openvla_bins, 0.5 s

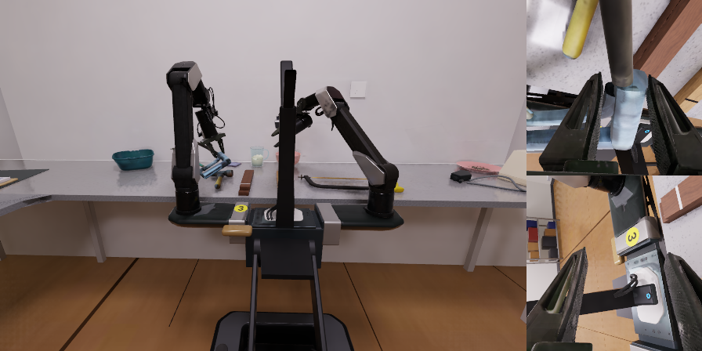R 54 -156 1060, -79 53 -31, 18 69 70, 53. L -196 -99 1072, 31 87 38, 84 -44 33, 30. Camera 389, 0 -95 -31

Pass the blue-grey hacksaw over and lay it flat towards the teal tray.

127 129 128 128 127 128 154 83 155 136 111 178 170 0
